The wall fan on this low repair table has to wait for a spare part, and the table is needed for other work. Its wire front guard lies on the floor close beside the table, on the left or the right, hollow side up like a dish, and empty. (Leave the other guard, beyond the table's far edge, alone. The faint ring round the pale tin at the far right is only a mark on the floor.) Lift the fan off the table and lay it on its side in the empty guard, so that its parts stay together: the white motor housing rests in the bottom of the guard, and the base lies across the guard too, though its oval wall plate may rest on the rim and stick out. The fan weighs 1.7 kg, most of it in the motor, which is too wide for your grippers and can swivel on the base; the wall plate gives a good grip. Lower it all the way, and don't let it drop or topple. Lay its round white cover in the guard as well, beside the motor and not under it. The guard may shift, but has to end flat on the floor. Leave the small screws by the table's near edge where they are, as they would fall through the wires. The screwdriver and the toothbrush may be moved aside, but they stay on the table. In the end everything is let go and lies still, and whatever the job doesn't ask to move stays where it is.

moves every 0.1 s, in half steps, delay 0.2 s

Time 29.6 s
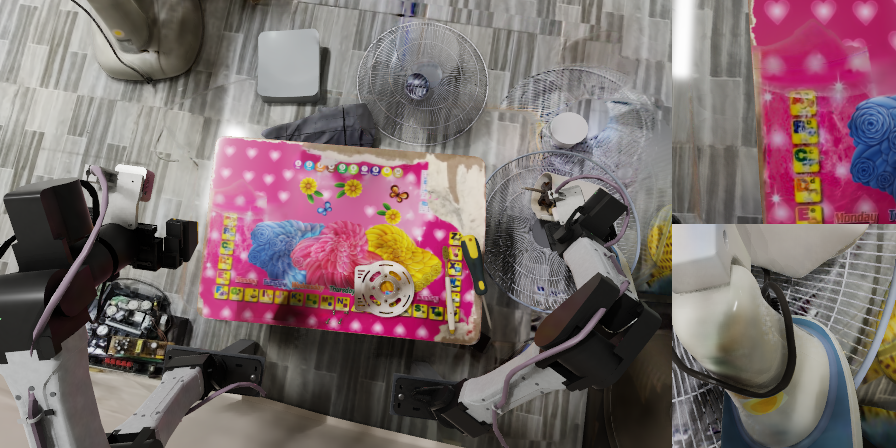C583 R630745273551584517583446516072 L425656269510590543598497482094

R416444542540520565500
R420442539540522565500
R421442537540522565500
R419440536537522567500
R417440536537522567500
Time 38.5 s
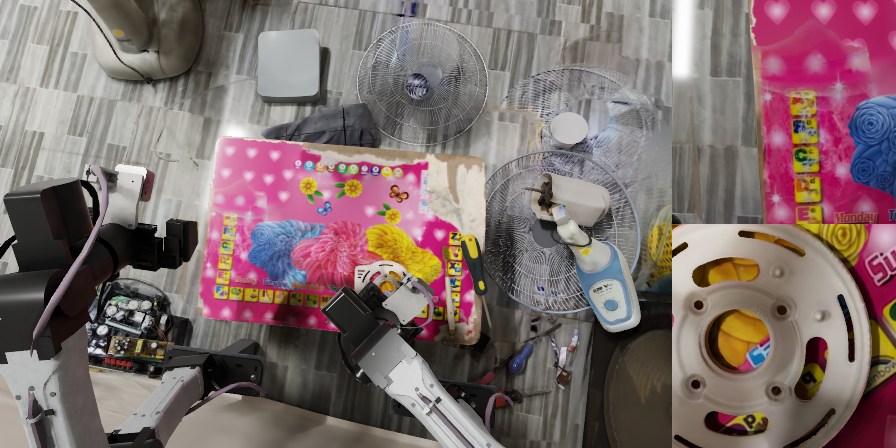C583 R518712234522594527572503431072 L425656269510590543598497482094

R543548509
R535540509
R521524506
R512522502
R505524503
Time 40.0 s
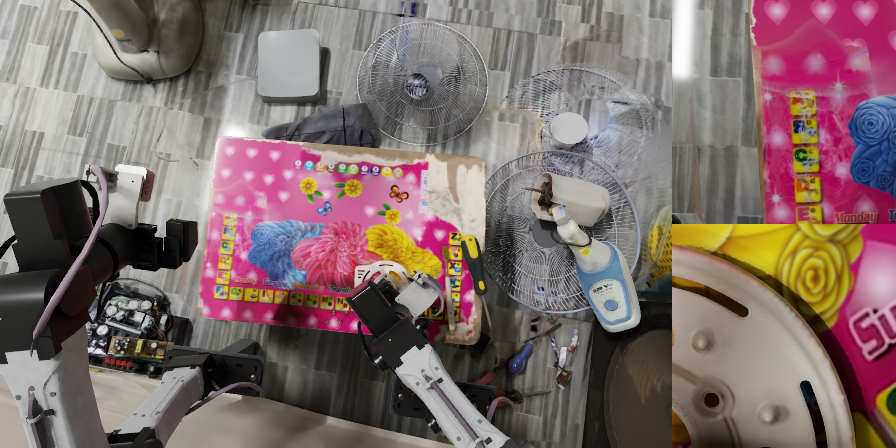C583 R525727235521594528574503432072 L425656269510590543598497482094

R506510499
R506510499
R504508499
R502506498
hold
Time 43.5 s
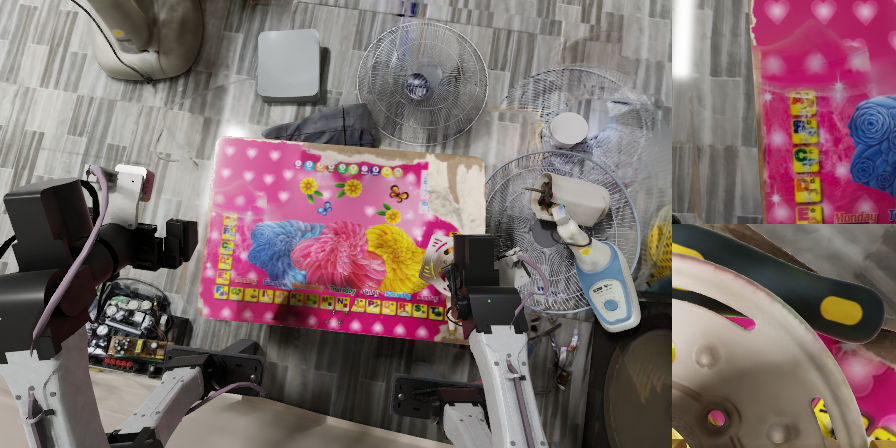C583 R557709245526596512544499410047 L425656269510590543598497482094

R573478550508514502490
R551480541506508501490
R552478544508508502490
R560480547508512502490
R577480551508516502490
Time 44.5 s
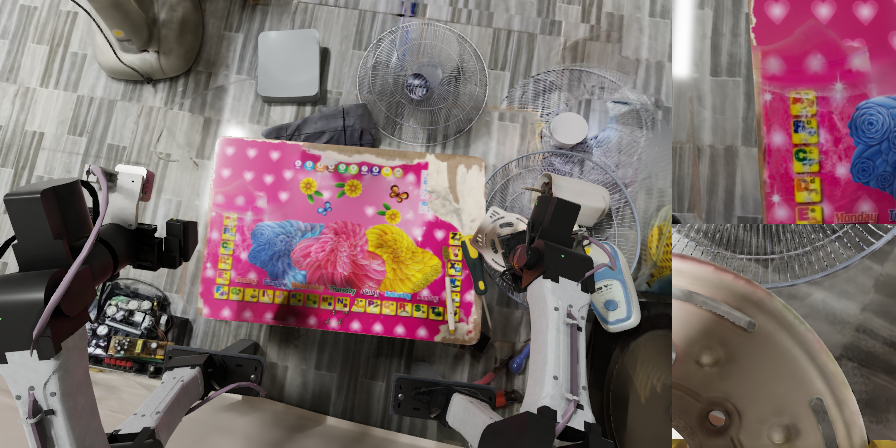C583 R580709255524597505524500403047 L425656269510590543598497482094

R550496533504510501490
R556508536504512501490
R570520539504516501490
R551512531504512499490
R541520531506510499490
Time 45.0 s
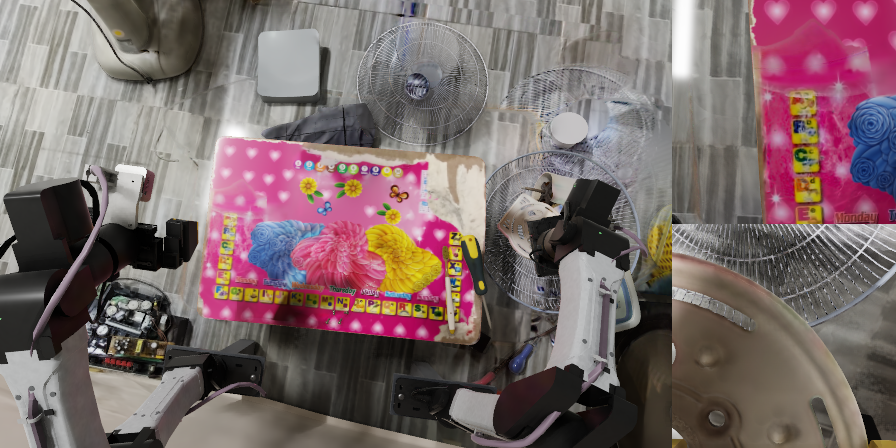C583 R595712261523597501511499401047 L425656269510590543598497482094

R540532535509510498490
R546550534509512498490
R534536523506510499490
R524538521504508499490
R524548523506506499490
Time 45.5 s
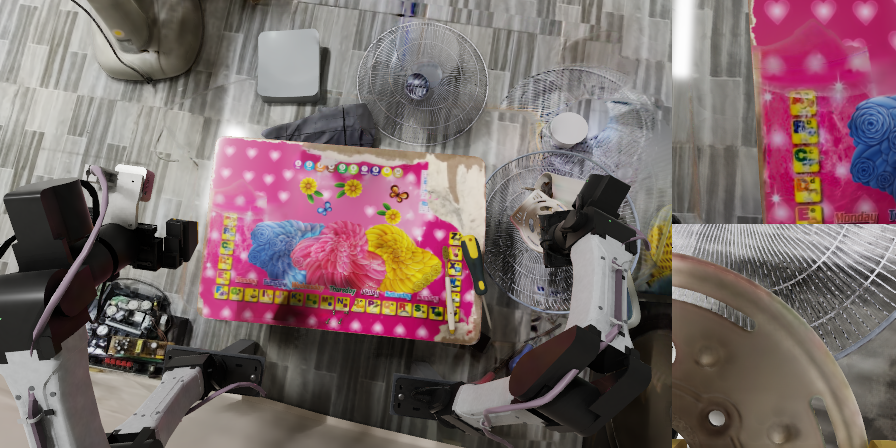C583 R603721264523597500504499400047 L425656269510590543598497482094

R524566521504506499490
R516550511
R509554504
R507564506502504500490
R508582502
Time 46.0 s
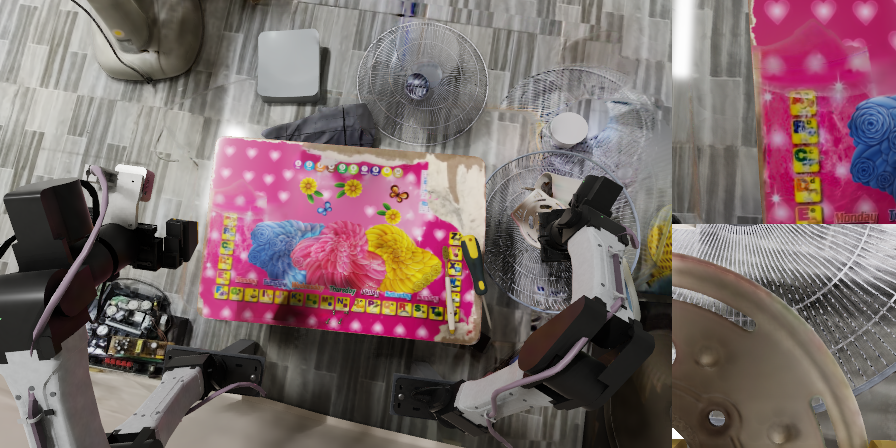C583 R607733267523597500500500400047 L425656269510590543598497482094

R499564494497504504490
R499564496
R502566502
R502582502
R494564491
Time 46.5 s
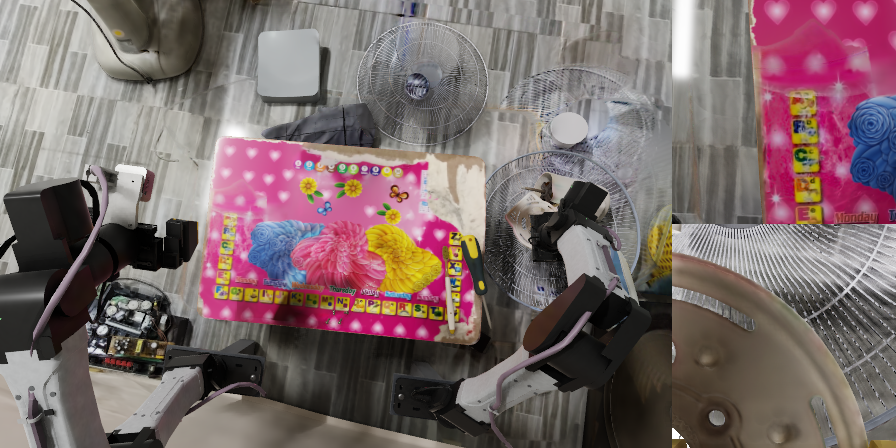C583 R609746268524597500499500400047 L425656269510590543598497482094

R495562493
R500564500
R500582502
R495564495
R497562495
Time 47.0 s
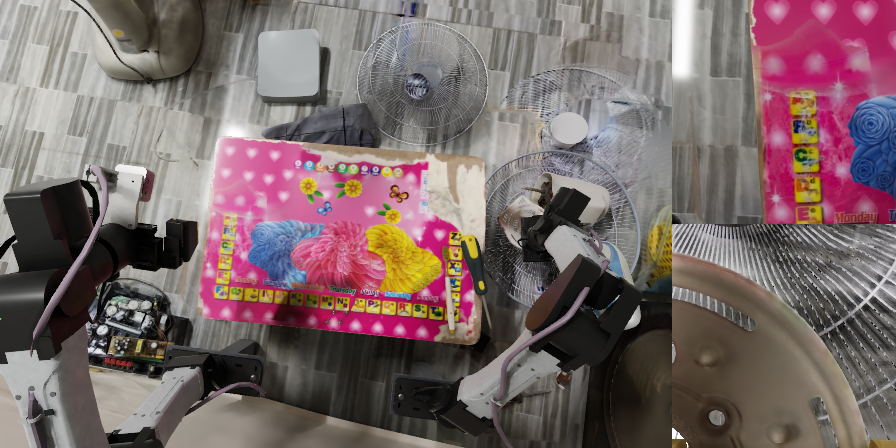C583 R609763269524597501498502400047 L425656269510590543598497482094

R503562507
R503578505
R503558505
R507552514
R515548526507502497490
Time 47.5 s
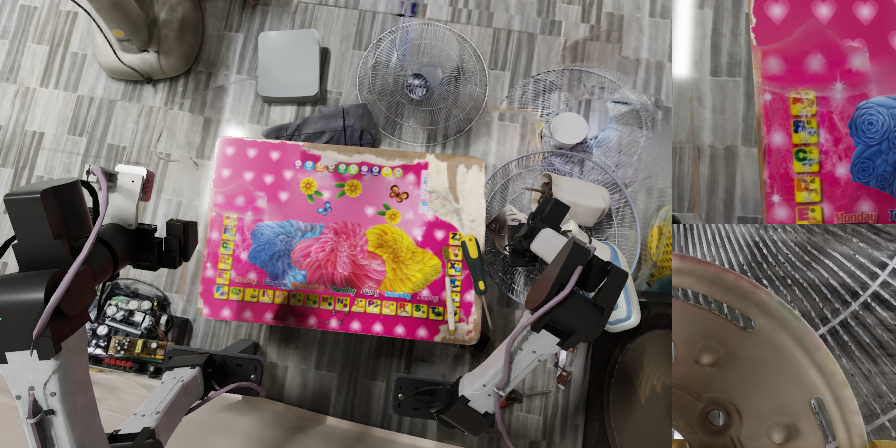C583 R607779265522598498498498400047 L425656269510590543598497482094

R515552526507502497490
R509550514
R509530516
R512522519507500497490
R514518523507500497490
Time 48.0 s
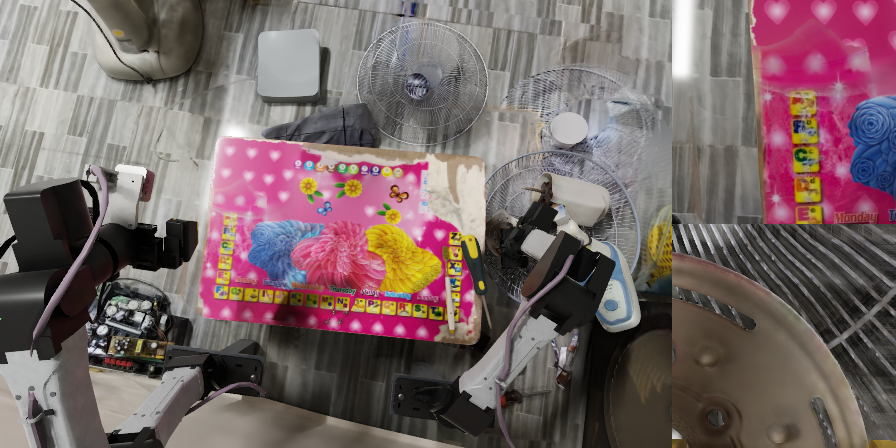C583 R607791265522598497498498400047 L425656269510590543598497482094

R512520521505500497490
R509518516
R508516518
R507518516
R504520511
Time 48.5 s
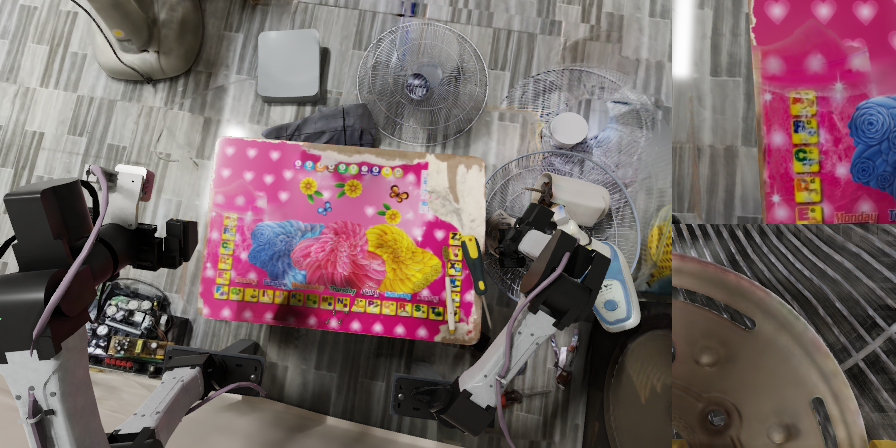C583 R608795266523597499498499400047 L425656269510590543598497482094

R500522508
R499518506
R497514505
R495512503
R493512503
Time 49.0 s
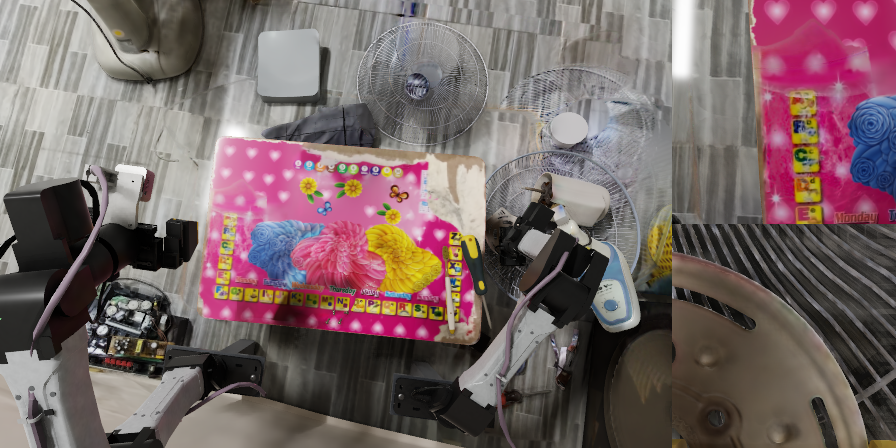C583 R609797267524597500496501400047 L425656269510590543598497482094

R493512503
R493512503
R494510501
R495508497
R495506497
R495506497
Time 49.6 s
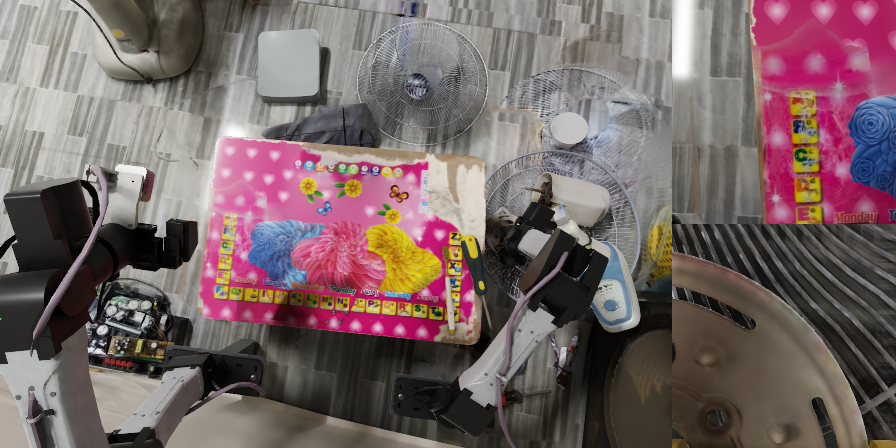C583 R610798268524597500496501400047 L425656269510590543598497482094

R495506497500498502518
R495504497500498502518
R495504497500498502515
R501494504
R501492506
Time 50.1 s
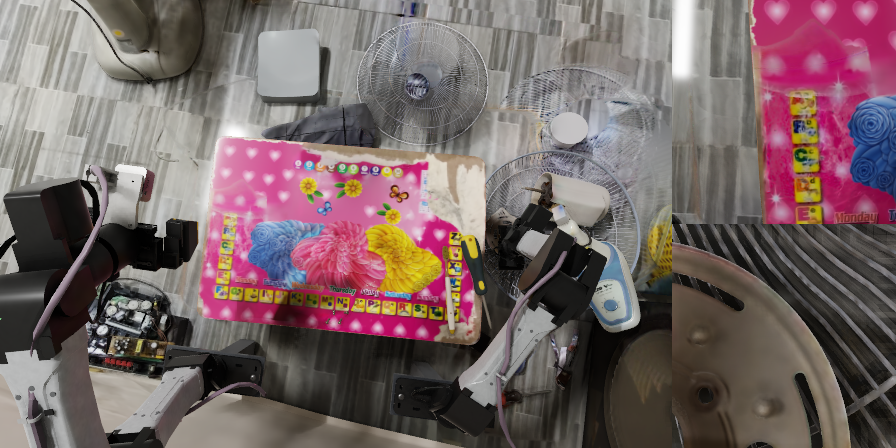C583 R609799266523597499496500400064 L425656269510590543598497482094

R501492506
R501492506
R501492506
R501474504
R501456504
R503426507
R509400516
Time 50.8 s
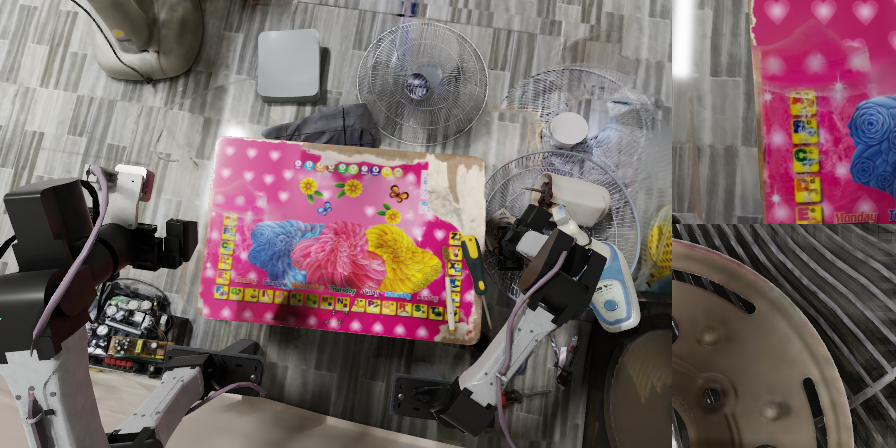C583 R608799266523597499497500400064 L425656269510590543598497482094

R519372524505502495500
R523356529508502491500
R521352525508502491500
R517356518506502493500
R513360515506502493500
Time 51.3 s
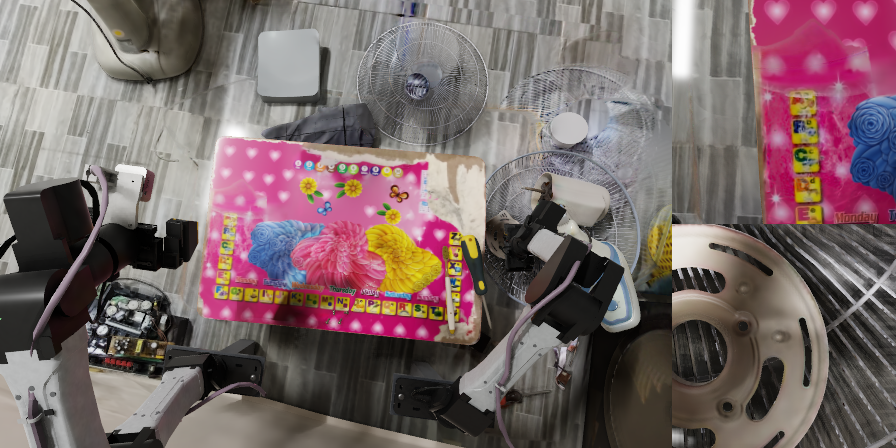C583 R608781265520598498497499400064 L425656269510590543598497482094

R513362515506502493500
R514374513506502493500
R513386515506502493500
R513422515506502493500
R517450518506502493500
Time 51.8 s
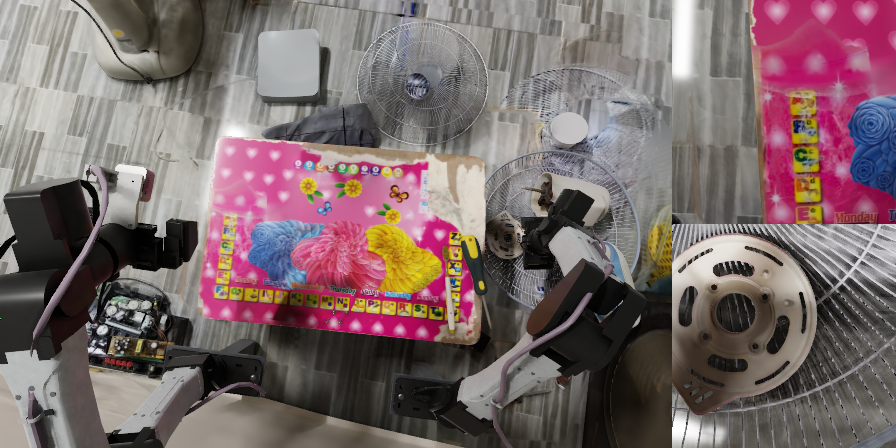C583 R608757266520598498498499400064 L425656269510590543598497482094

R516464520506502493500
R516468520506502493500
R518468522508502491500
R520466523508502491500
R517470518506502493500
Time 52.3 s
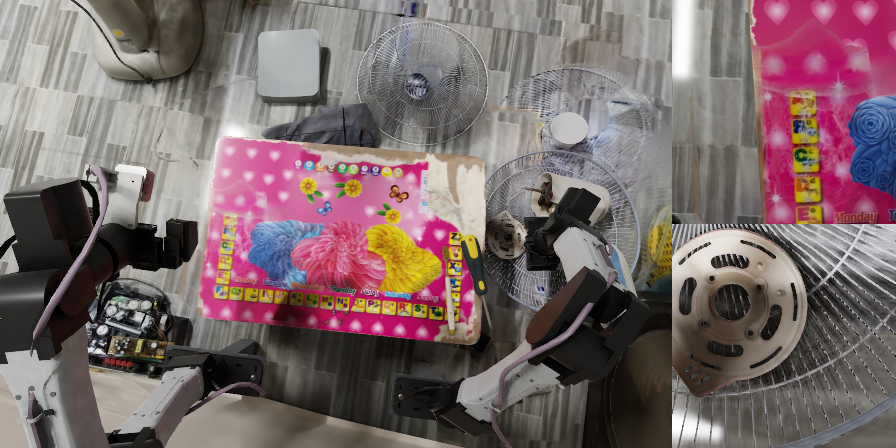C583 R607753265520598497498498400064 L425656269510590543598497482094

R513476515506502493500
R507486506
R502498498
R501502496
R499502496
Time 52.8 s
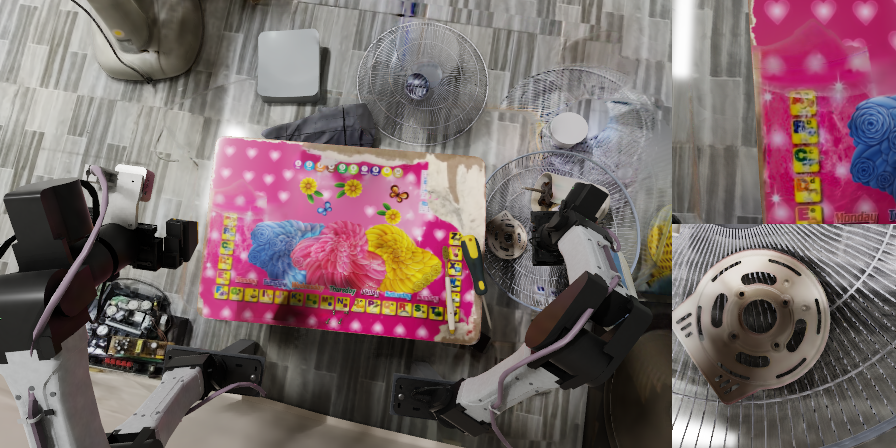C583 R610748268523597501497502400064 L425656269510590543598497482094

R498504498
R496504497
R496504497
R496504497
R496504497
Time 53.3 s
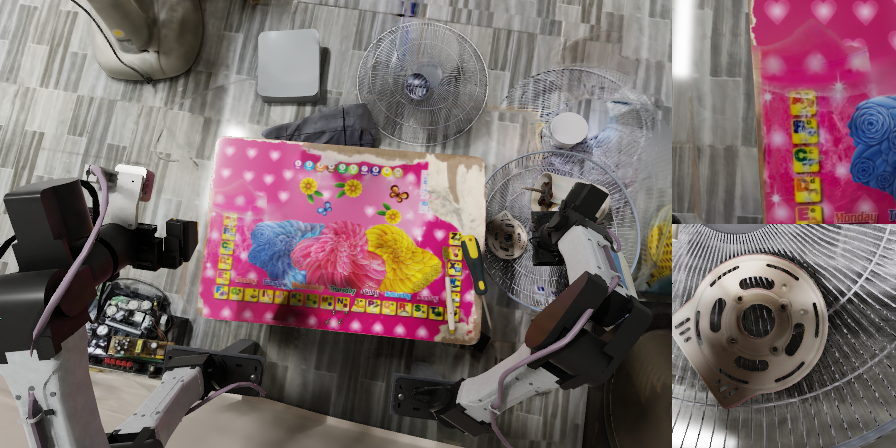C583 R610748268523597500497501400064 L425656269510590543598497482094

R498504498
R498502498
R498502498
R496504497
R498504498
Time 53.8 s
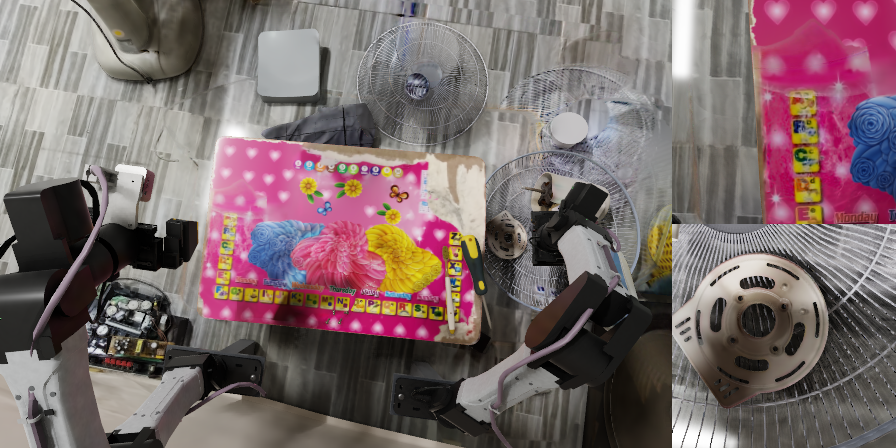C583 R610748268523597500497501400064 L425656269510590543598497482094

R498504498
R498502498
R498502498
R498502498
R498502498
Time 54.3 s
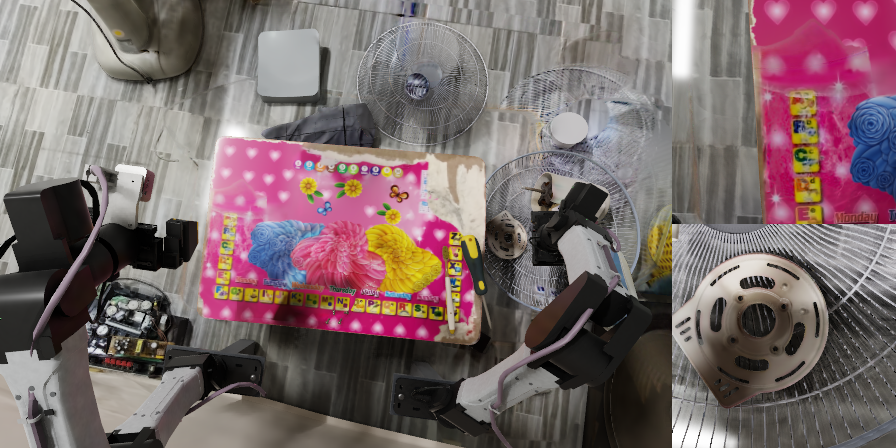C583 R610748268523597500497501400064 L425656269510590543598497482094

done
